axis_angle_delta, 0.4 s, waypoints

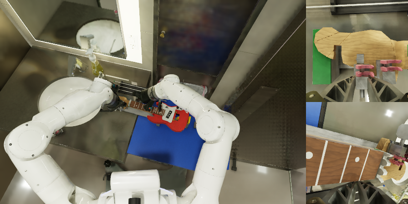R 537 27 99, 17 60 -78, -5 80 60, 0. L 514 138 95, 25 -9 -96, -32 -95 1, 14. Camera 40 -39 1083, 44 -2 -90, -2 -100 1

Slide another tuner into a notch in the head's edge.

left position: 1.1 -0.2 0.1; rotation: 0.04 -0.82 0.57 0.3; gripper: 0.0
